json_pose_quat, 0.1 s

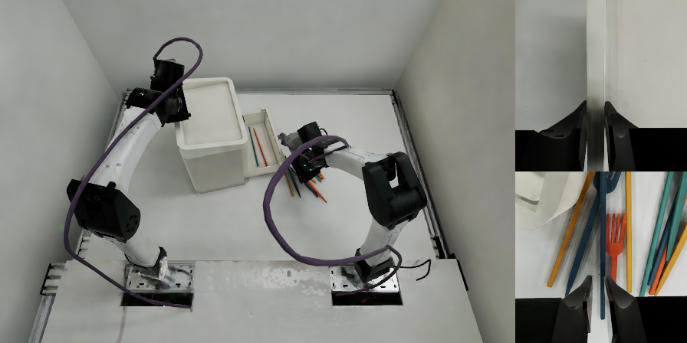R 327 -144 36, 29 24 -93, 63 -78 -1, 11. L 415 254 262, 69 18 -70, 25 -97 0, 15. Camera -175 12 950, 50 0 -87, 1 -100 0
{"right": {"position": [0.327, -0.144, 0.036], "rotation": [0.068, -0.925, -0.328, -0.179], "gripper": 0.011}, "left": {"position": [0.415, 0.254, 0.262], "rotation": [0.051, -0.915, -0.116, -0.383], "gripper": 0.015}}

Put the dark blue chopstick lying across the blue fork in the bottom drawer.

{"right": {"position": [0.330, -0.145, 0.037], "rotation": [0.071, -0.923, -0.326, -0.189], "gripper": 0.010}, "left": {"position": [0.416, 0.254, 0.256], "rotation": [0.051, -0.919, -0.118, -0.372], "gripper": 0.000}}
